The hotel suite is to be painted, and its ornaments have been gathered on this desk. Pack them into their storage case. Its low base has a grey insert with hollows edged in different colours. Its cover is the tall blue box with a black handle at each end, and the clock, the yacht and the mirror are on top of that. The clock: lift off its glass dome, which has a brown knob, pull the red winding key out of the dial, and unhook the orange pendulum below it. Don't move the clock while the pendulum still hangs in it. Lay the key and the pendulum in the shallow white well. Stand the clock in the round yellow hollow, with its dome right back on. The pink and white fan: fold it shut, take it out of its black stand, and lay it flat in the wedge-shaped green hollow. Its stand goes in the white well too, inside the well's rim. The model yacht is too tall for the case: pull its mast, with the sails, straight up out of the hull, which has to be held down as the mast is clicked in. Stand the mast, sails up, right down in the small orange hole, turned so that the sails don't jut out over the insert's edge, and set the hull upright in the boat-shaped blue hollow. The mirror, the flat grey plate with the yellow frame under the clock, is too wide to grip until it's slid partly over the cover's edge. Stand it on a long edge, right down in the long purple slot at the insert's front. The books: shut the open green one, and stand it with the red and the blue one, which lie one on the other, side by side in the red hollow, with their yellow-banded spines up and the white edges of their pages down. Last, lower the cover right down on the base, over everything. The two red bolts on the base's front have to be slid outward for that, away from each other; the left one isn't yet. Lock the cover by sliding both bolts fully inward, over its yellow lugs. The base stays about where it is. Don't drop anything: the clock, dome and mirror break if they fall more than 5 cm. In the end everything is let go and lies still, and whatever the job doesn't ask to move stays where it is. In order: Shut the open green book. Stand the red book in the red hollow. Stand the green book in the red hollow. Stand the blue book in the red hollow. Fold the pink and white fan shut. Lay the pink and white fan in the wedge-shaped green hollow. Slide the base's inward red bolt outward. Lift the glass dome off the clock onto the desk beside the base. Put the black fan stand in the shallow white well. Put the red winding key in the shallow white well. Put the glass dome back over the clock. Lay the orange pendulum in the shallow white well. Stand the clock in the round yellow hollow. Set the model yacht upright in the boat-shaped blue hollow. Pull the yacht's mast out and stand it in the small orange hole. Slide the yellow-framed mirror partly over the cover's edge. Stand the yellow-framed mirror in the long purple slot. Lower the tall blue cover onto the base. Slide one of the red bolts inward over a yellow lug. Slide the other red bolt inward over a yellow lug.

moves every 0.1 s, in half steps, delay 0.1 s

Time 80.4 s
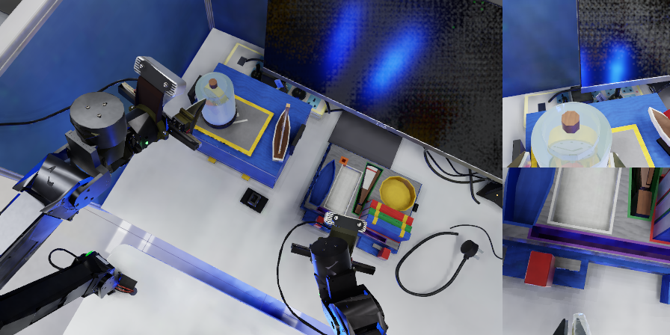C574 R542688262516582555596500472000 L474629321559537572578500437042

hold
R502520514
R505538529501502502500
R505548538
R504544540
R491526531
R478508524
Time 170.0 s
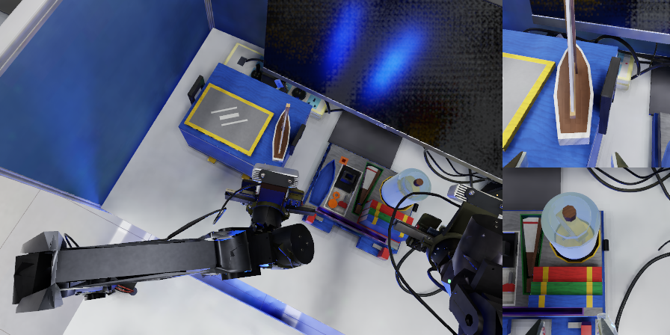C574 R578647265524582552590502456026 L512660295519537591598501479045

hold
hold
L505510524
L511520550
L516526557
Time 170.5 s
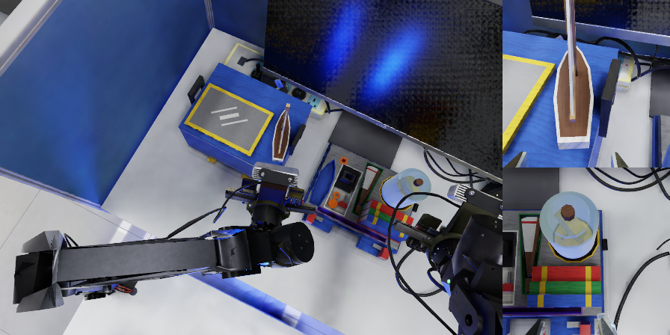C574 R578647265525582552590501456026 L512660297518537591598500480045

L521526548
L519518531499506498500
L517514521499506498500
L512508512
L511508508
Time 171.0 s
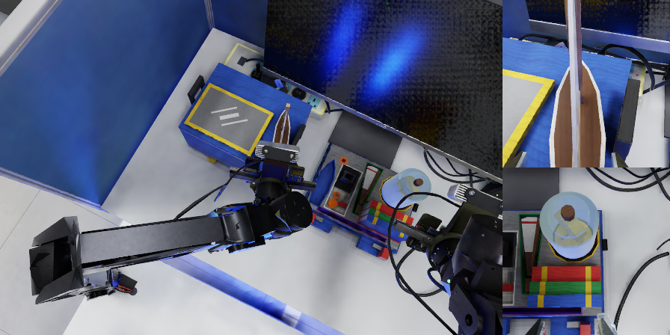C574 R578647265525582552590501456026 L513664307518536591598500481045

L509508505
L511508504
L509506500499504498476
L509506500499504498476
L506504499499504498487
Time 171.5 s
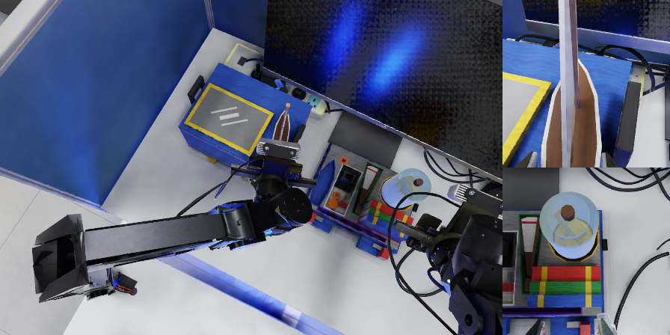C574 R578647265525582552590501456026 L514665309518536591598500481033

L506504499497504499490
L506504499497504499490
L505504497497504499490
L507504497
L505504497
L505504497
L504504498
L494502492498512501490
L486502485498522501490
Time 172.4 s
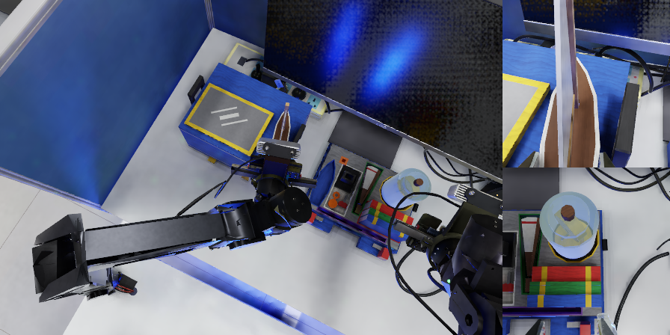C574 R578647265525582552590501456026 L514665309520536591598499479032

L489504486501518502490
L490504489502516504490
L488502488502514504490
L483504488502514504490
L486504494502508504490
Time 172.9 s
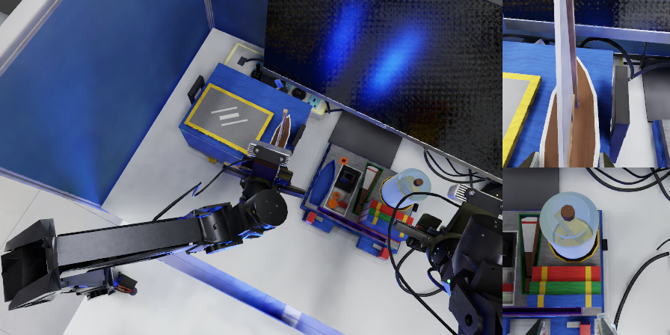C574 R578647265525582552590501456026 L512665306534537586593498464032

L487502495502506504490
L484504494502508504490
L486504498502504504490
L487502500502502504490
L487502500502502504490
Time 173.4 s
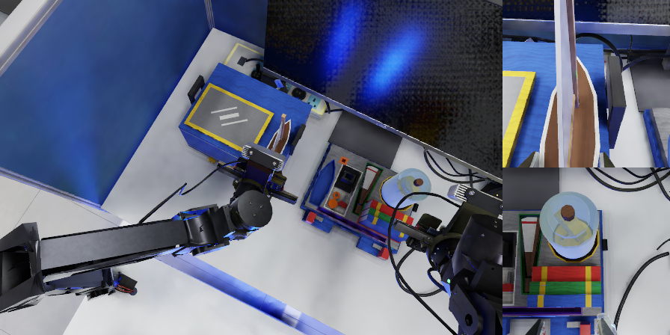C574 R578647265525582552590501456026 L510665304542536583590498456032

L487504500
L489502501502500504490
L489502501501498502514
L490504503501496502514
L491502504501494502509
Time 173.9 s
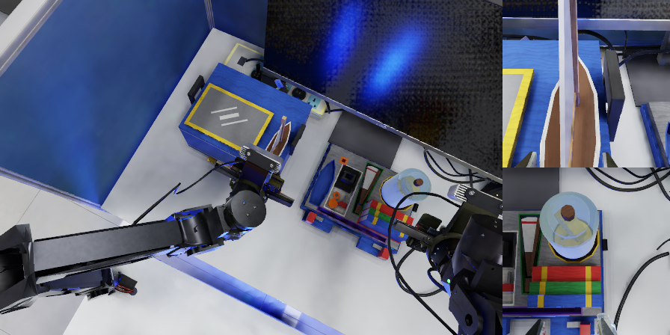C574 R578647265525582552590501456026 L509666303544537582588499453039

L494494505
L494494505
L494494505
L497494504
L499494503
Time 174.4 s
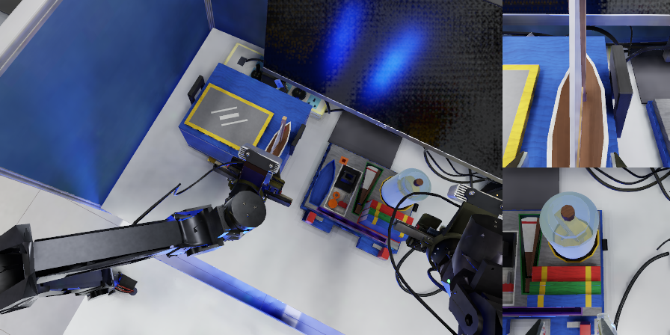C574 R578647265525582552590501456026 L508666303542537582589500454044

hold
hold
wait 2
L511500513500504500500
L522500523500510500500
L524502522500512500500
